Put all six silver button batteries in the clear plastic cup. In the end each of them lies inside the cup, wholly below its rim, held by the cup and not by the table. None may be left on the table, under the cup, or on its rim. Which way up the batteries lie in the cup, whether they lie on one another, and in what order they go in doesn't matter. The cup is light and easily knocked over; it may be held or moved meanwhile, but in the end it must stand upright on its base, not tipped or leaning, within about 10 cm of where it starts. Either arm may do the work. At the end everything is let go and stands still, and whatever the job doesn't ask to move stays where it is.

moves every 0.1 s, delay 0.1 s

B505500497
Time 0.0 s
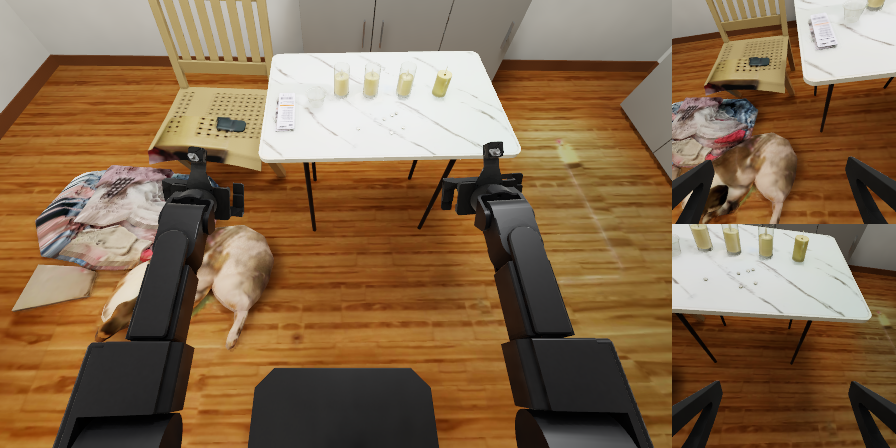C560 R571627352506553585599488501099e579604235 L432629349487555582599517504099e430604232

B510500495
B515499494
B518499492
B520499492
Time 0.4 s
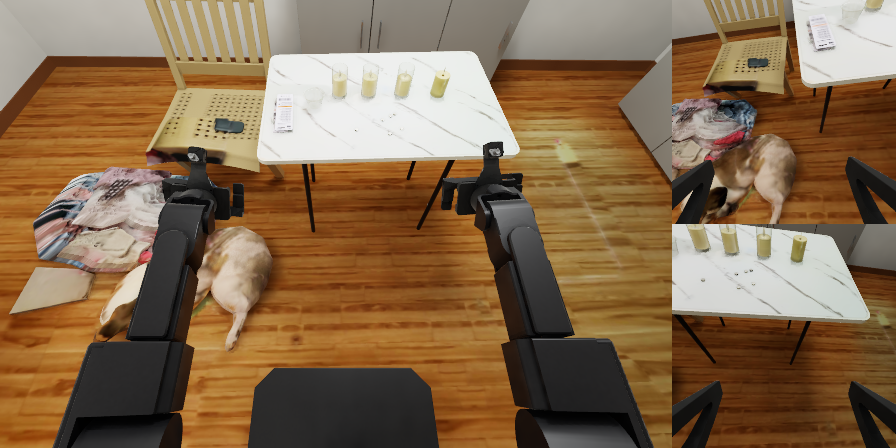C560 R571627353506553585599488501099e579604235 L433629350488555583599517504099e431604233

B520499492
B520499492
B520499492
B520499492
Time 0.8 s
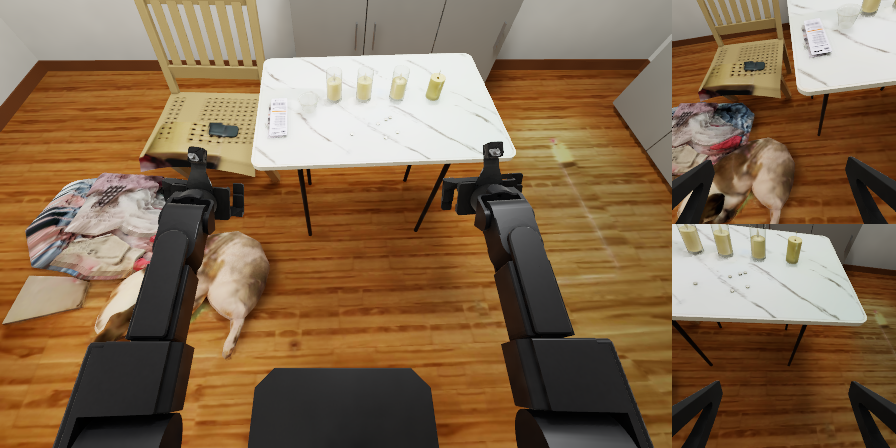C559 R575626357506553585599488501099e583604239 L436628353487555582599517504099e434603236

B520499491
B520498491
B520498491
B520498492
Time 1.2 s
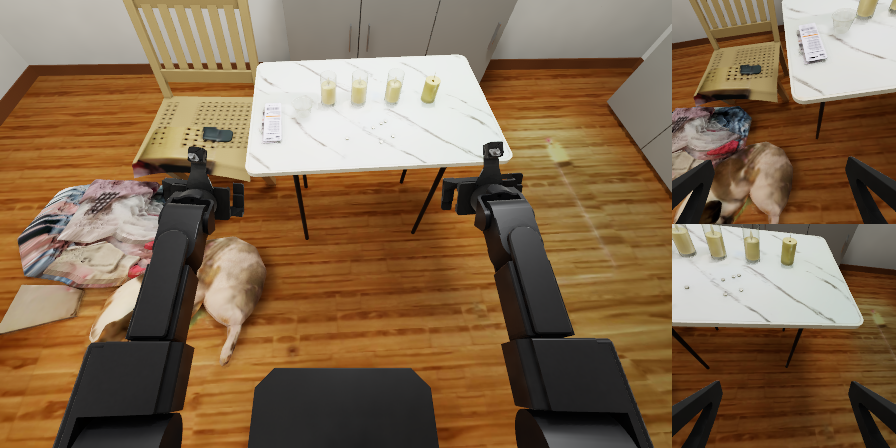C560 R573627355506553585599488500099e580605237 L434629352488555583599517503099e431604235

B520498492
B520499492
B520499492
B520499492
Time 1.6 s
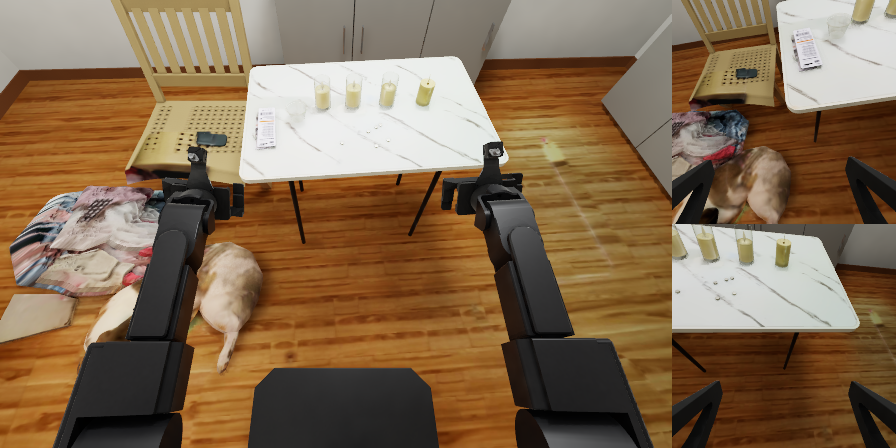C560 R573626352507553584599488499099e578604234 L434629351489555583599517502099e430603234

B520498491
B520498491
B520498491
B520498492
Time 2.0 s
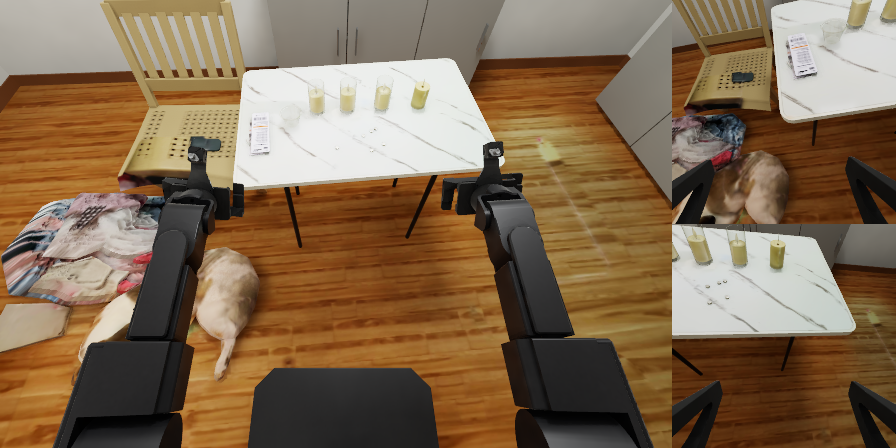C560 R572633351507553584599488500099e579610233 L434635349488555583599517503099e430609232

B520499492
B520499492
B520499492
B519498492
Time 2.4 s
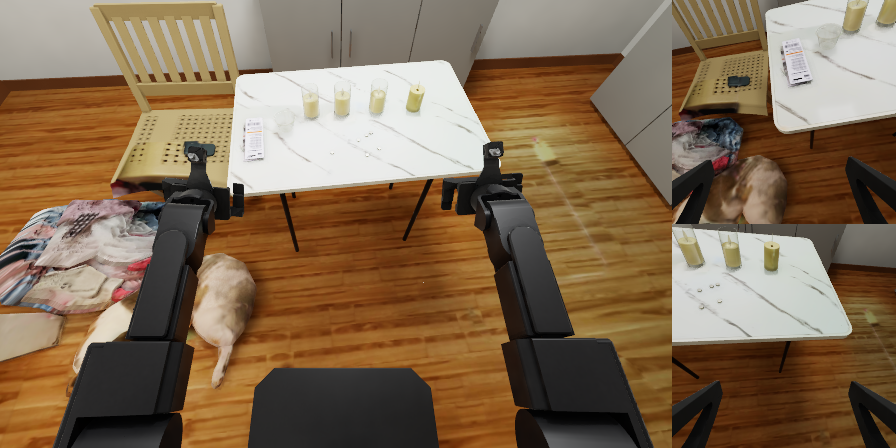C560 R573628352506553585599488500099e580606234 L434630350488555583599517503099e431605233

B519498491
B519498491
B520499491
B520499491
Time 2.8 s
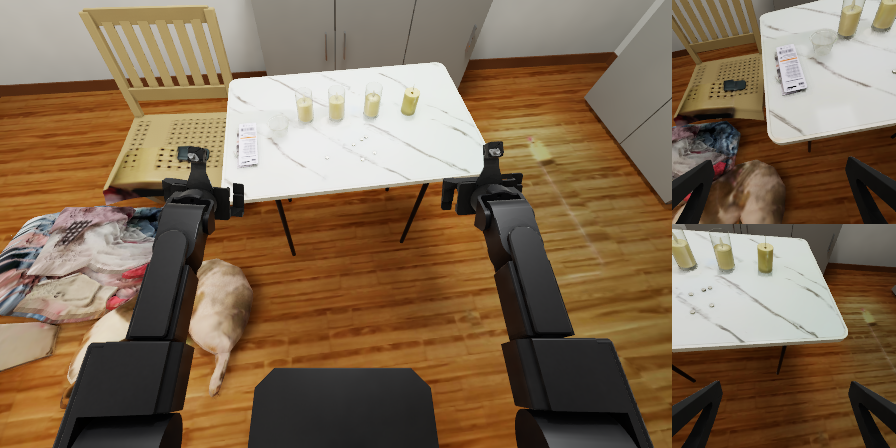C560 R575630353506553585599488501099e582607235 L436632350488555583599517504099e434607233

B520499492
B520498492
B520498492
B520498492
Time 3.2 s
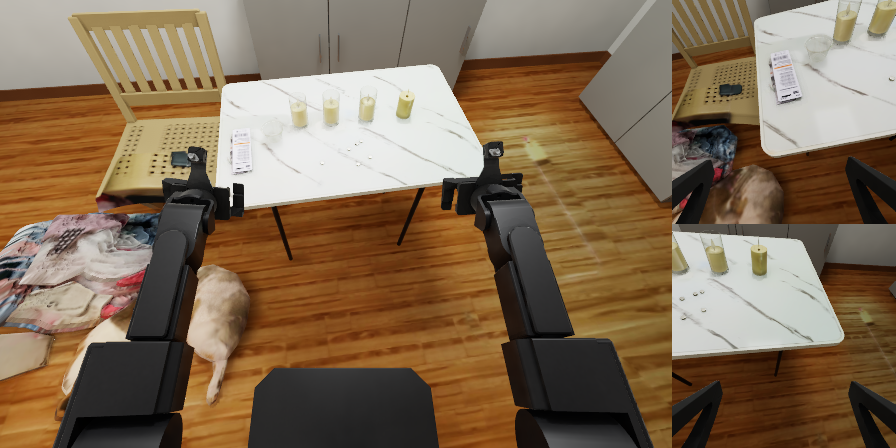C560 R575628354507553584599488499099e581606236 L436630353489555583599517502099e432605236

B520499491
B520499491
B520499491
B520499492
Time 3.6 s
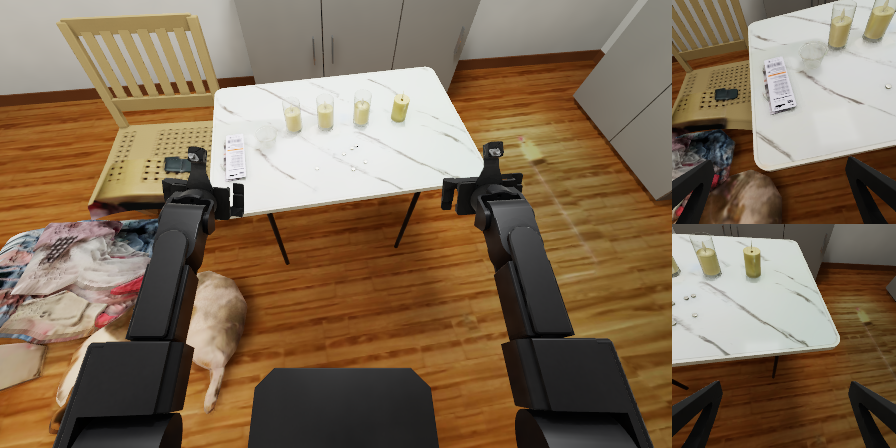C560 R573630357507553584599488499099e579608239 L434632356489555583599517502099e430607239

B520498492
B520498492
B520498492
B520498492
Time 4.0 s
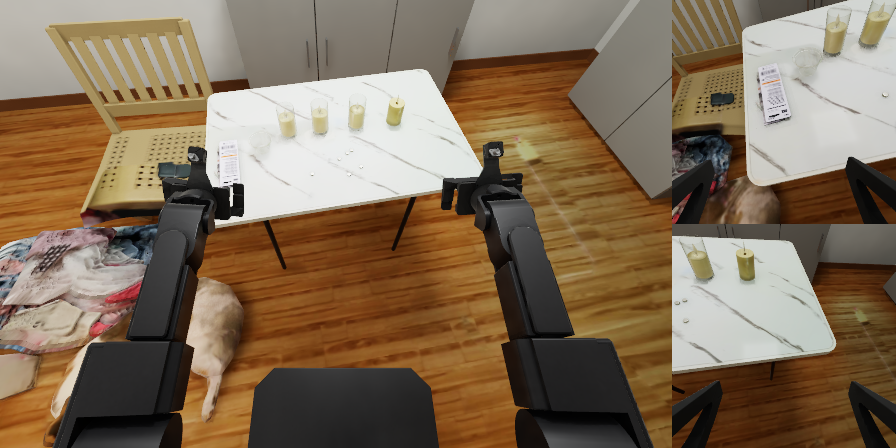C560 R573629352507553584599488499099e579607234 L435631351489555583599517502099e431606234

B520499492
B520499491
B520499491
B520499491
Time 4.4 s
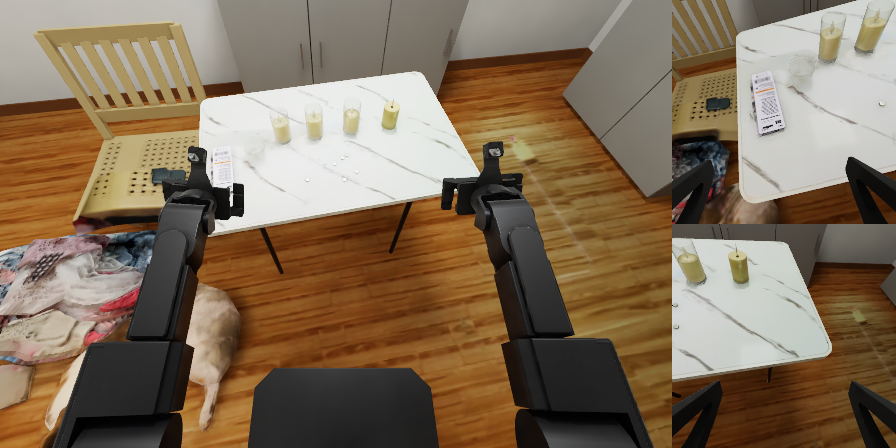C561 R573626353507553584599488499099e578603235 L434628352489555583599517502099e430603235

B520498492
B520498492
B520498492
B520499492
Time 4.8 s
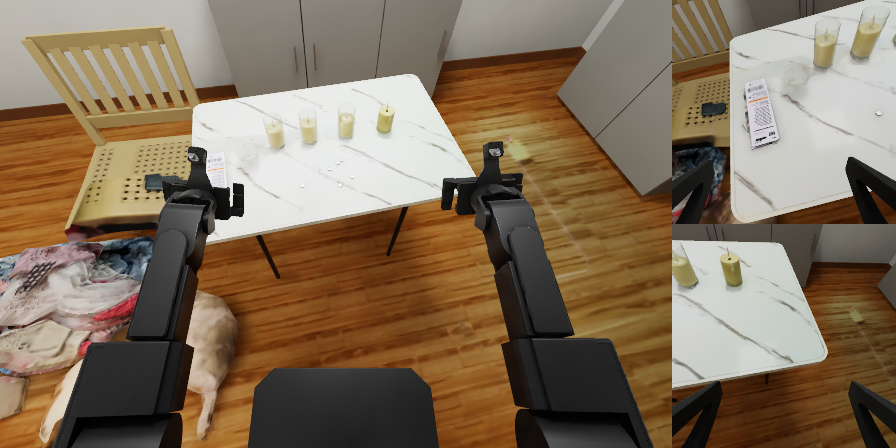C560 R576627355507553584599488499099e582605237 L437629353489555583599517502099e434604236

B520499491
B520499491
B520499491
B520498492
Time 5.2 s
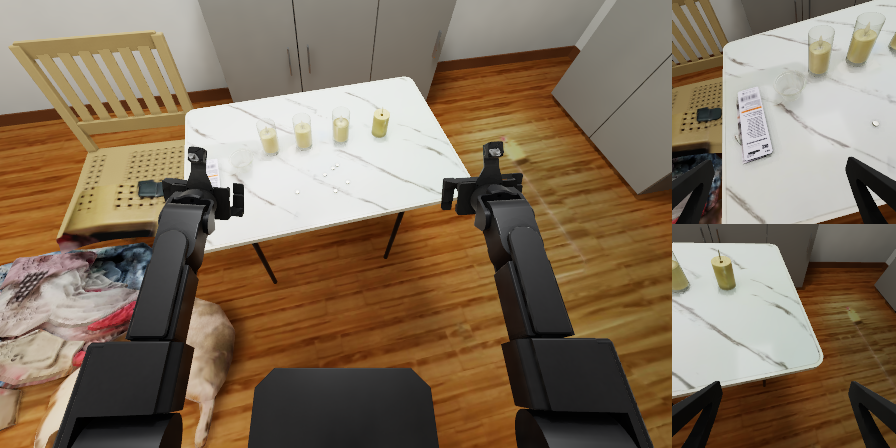C560 R574630355506553585599488500099e581607237 L435632352488555583599517503099e433607235

B520498492
B520498492
B520499492
B520499492
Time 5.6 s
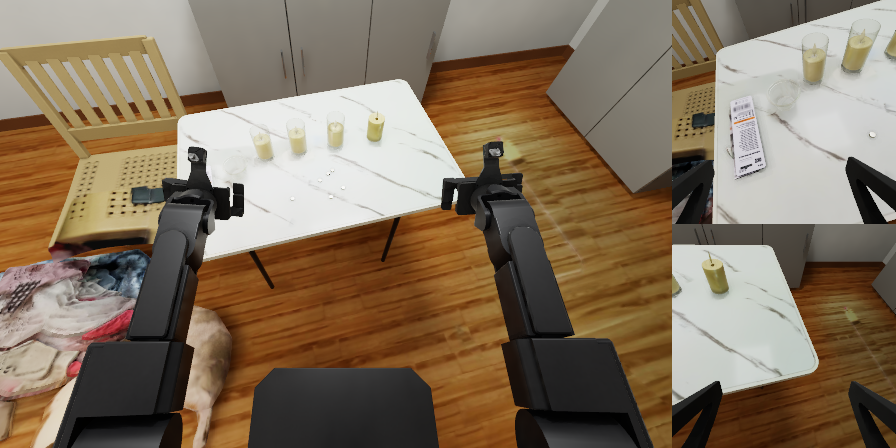C560 R573626347508553584599488498099e578604229 L435628347490555583599517501099e429603230

B520499492
B520499492
B520499491
B520499491
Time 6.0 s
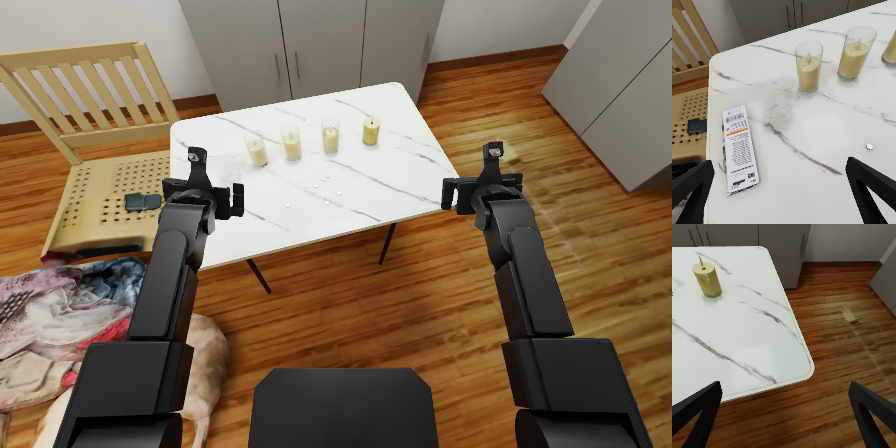C560 R573630351508553584599488499099e578608233 L434632350489555583599517502099e429607233

B520498491
B520498492
B521498492
B521499492
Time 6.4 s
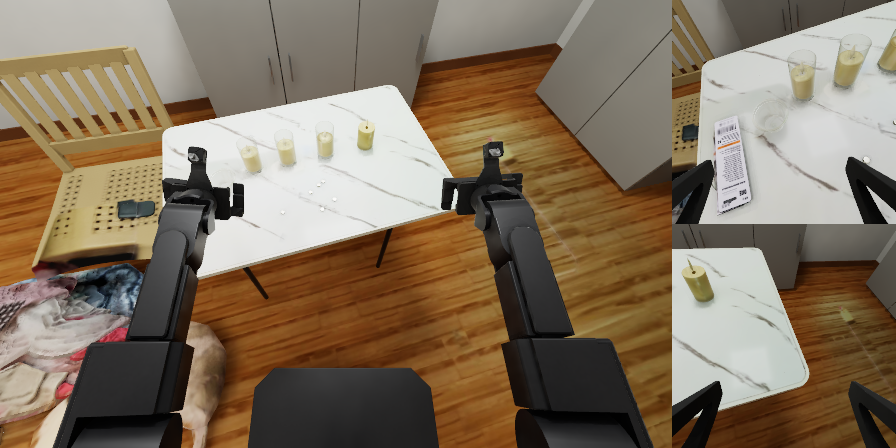C560 R570629355507553584599488500099e576607237 L431632353488555583599517503099e428606236

B521499492
B520499492
B520499491
B520498491
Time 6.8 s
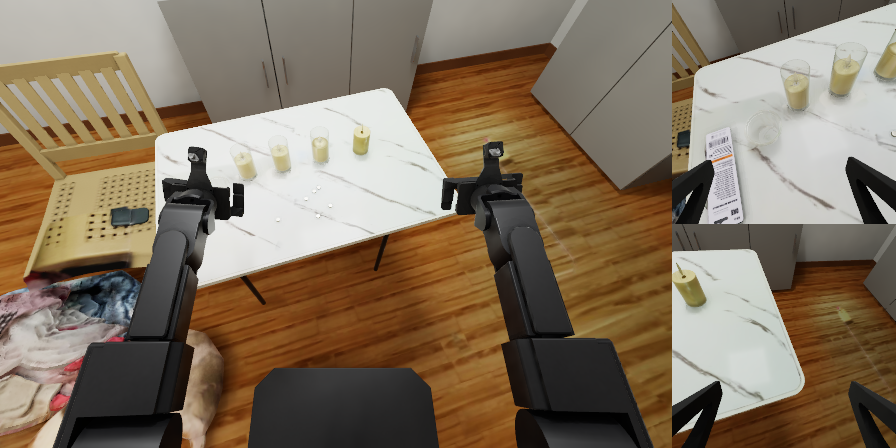C561 R573629345507553584599488500099e579607227 L434631343488555583599517503099e431606226

B520498491
B520498492
B520499492
B520499492
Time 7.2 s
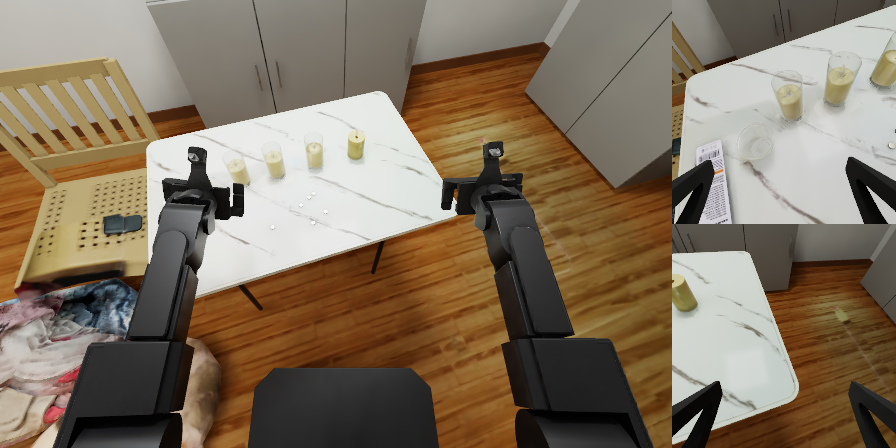C560 R573628352507553584599488499099e579606234 L435630350489555583599517502099e431605233

B520499492
B520499491
B520499491
B520499491
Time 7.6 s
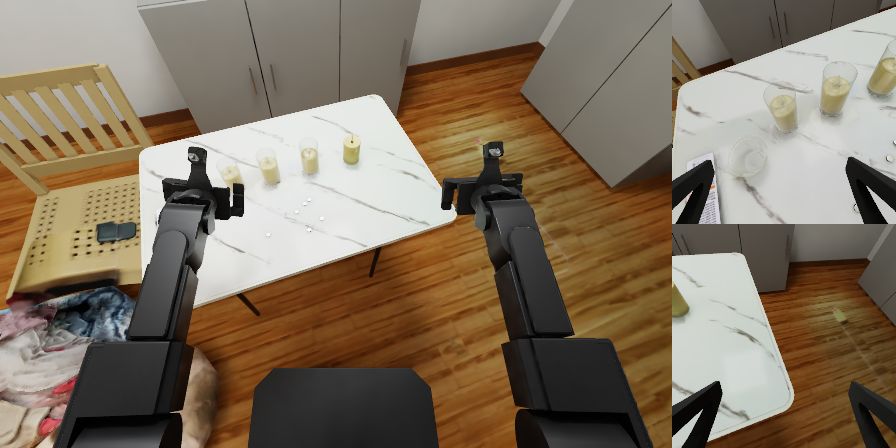C560 R575626349507553584599488499099e580604231 L436628348489555583599517502099e432603231

B520499492
B520499492
B520498492
B520498492
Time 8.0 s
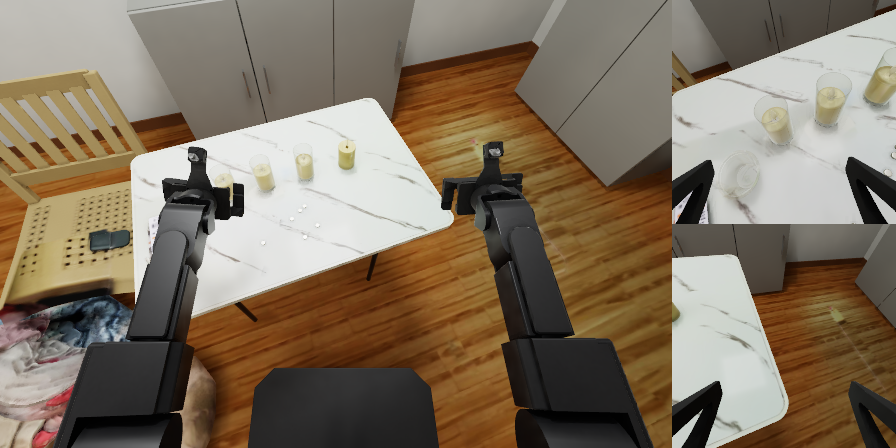C560 R573629351507553584599488500099e579606233 L434631349488555583599517503099e431606232

B520498492
B520499491
B520499492
B521499491
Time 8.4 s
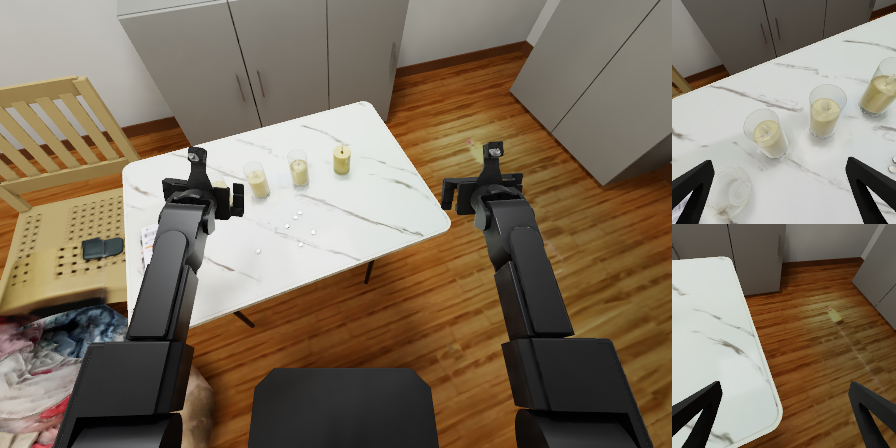C560 R572631351508553584599488499099e578609233 L433633350489555583599517502099e429608233

B521499491
B521499491
B520499492
B520499492
